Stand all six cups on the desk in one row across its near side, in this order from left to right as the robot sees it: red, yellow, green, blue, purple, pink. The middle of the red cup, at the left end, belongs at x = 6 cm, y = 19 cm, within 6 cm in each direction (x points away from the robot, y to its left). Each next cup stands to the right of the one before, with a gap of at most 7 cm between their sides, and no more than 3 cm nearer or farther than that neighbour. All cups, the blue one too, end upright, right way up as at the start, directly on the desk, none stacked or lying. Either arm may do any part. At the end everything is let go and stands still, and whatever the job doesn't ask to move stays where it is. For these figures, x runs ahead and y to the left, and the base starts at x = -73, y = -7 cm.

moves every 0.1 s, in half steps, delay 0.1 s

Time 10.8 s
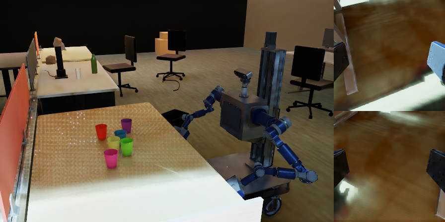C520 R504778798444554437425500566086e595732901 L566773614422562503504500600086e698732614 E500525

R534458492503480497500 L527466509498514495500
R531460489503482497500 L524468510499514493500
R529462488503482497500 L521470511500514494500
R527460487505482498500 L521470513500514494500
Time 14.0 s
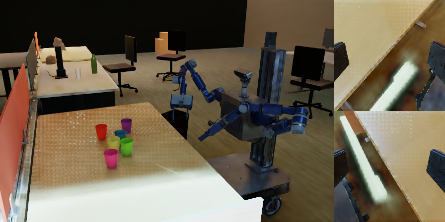C520 R520695734487570430401500517087e536630858 L552693660438570536550500586086e664637601 E500525

R485484483501500498500 L484490507500498500500
R473466465501502498500 L461472516
R462448445501506498500 L436454523500496500500
R459436436500510500500 L425446530500492500500
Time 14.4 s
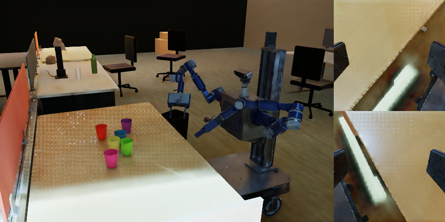C520 R514689728487571431402500518087e535629852 L545687663437569535549501587086e658632606 E500525

R463432433497512501500 L420440532500488500500
R475450451497508501500 L443458522500490500500
R488470471498506499500 L467480512499494497500
R496488488 L486494503
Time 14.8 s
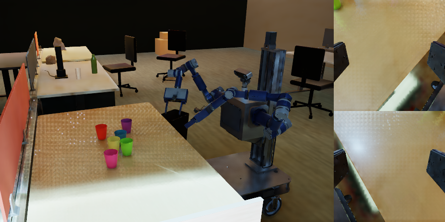C520 R507678716482570431403500524087e537626840 L531676668434569531543501590086e648624616 E500525

R500496496
hold
R501496498
R503496499
hold
